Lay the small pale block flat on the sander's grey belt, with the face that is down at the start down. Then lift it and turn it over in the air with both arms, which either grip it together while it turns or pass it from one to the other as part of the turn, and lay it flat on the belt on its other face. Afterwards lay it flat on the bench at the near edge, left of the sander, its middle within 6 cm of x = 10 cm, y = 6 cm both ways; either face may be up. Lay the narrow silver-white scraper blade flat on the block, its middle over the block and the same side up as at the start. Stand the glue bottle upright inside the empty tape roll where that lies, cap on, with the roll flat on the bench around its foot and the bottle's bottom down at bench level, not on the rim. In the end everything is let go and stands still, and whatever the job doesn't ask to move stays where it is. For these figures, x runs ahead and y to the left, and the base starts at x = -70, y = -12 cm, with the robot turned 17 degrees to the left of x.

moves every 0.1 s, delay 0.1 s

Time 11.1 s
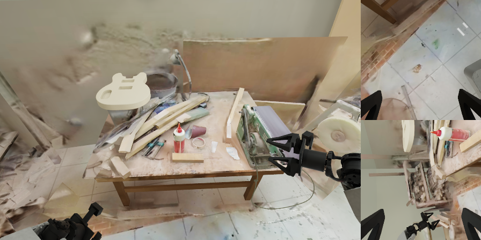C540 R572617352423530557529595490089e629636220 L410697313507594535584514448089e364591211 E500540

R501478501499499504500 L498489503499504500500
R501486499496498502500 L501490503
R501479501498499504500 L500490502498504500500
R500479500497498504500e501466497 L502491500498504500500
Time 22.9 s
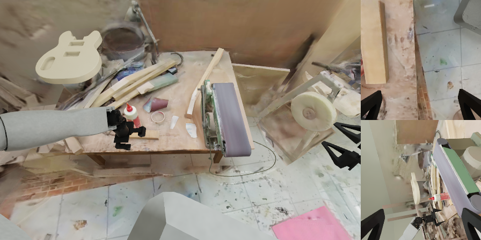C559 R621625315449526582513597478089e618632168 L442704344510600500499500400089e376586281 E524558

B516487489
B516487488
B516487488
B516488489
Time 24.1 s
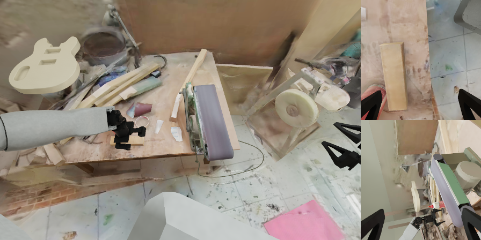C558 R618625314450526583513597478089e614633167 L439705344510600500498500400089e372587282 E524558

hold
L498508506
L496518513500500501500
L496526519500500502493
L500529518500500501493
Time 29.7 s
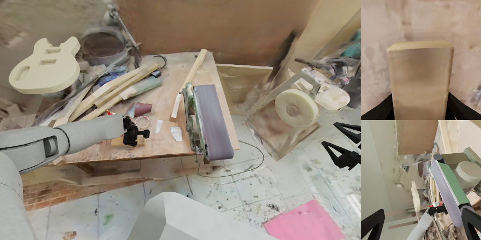C558 R618625314450526583513597478089e614633167 L435739359505600500503500400051e395614287 E524558

L503498505500481500490
L508501502500482500490
L513502500500483499490
L514502500499483499490
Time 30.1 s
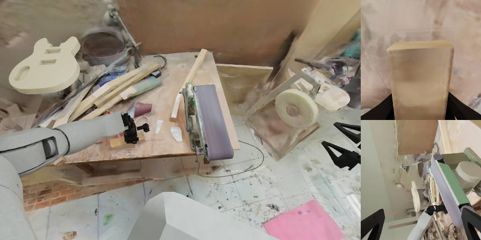C558 R618625314450526583513597478089e614633167 L435737363503600502530501405051e396615285 E524558

L511501502499482499490
L510501502500482500490
L508502501500484500490
L508503499499486499490
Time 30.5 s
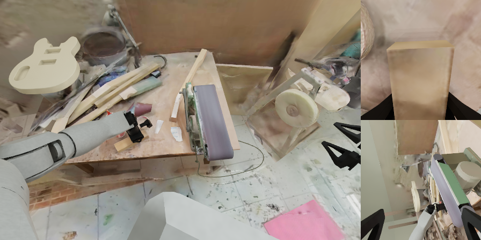C558 R618625314450526583513597478089e614633167 L439737364503600503551501414051e399619284 E524558

L506505498499492499490
L503506499
L501506500
L500505501
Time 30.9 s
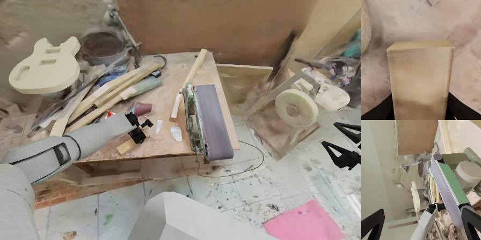C558 R618625314450526583513597478089e614633167 L441740364503600503562500421051e402623282 E524558

L501501502501500500523
L501500502501501500523
L501500501501501500520
hold
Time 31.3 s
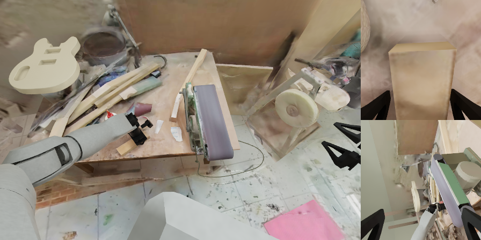C558 R618625314450526583513597478089e614633167 L441741364503600503562500421071e403623282 E524558

hold
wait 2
L497498497505500494500
L493497494510500488500
L486499485510500486500
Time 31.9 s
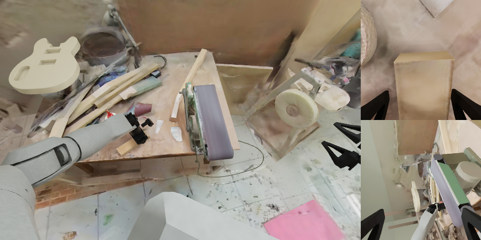C558 R615623313451526583513597478089e610630167 L442737368511599510561501420072e399621282 E524558

L475504479508500488500
L479503481509500487500
L485499486510500486500
L486498487510500486500
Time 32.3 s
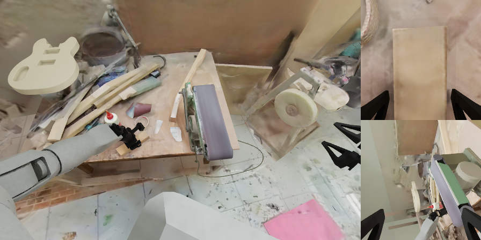C558 R615623314451526583513597478089e610630167 L435739362531592523561500420072e389619271 E524558

L486497488510500487500
L489498491506499493500
L489499492505499494500
L491498494506500491500
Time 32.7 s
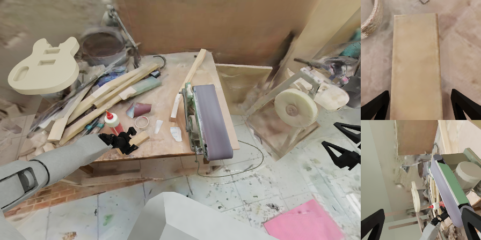C558 R615623314451526583513597478089e610630167 L432738358545583534560500420072e384618264 E524558

L491496496507499491500
L493499496503499496500
L496501492502500495500
L496500493504500493500
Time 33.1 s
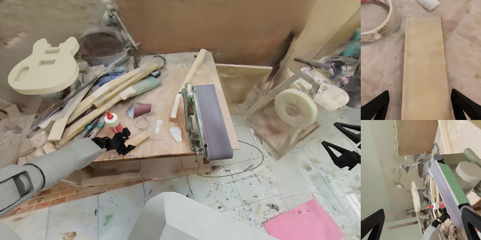C558 R615623314451526583513597478089e610630167 L429736359552574541561502420072e383618262 E524558

L495499494505499492500
L493500493504499494500
L496500495502499497500
L499499498
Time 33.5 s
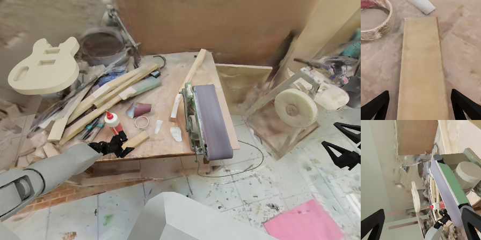C558 R615623314451526583513597478089e610630167 L428736356559567546561501420072e384620259 E524558

L500498500
L500497501
L500497501
L500498501
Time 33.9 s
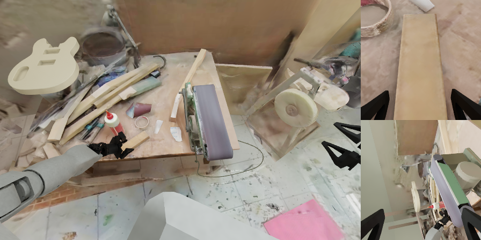C558 R615623314451526583513597478089e610630167 L427737356559567546561501421072e384620259 E524558

hold
L501498500
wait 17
L499501499
L498503497
L499502498500499500460
L500500499500500500460
L500499499500500499460
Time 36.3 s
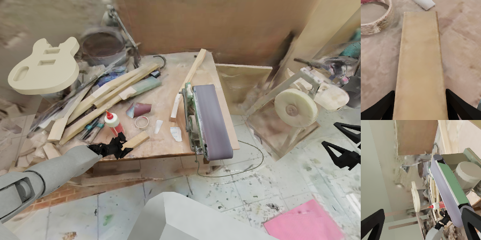C558 R615623314451526583513597478089e610630167 L427737355559567546561500421055e384620258 E524558

L500499500501500500460
L500499499500500500460
L500499500500500500460
L500489500
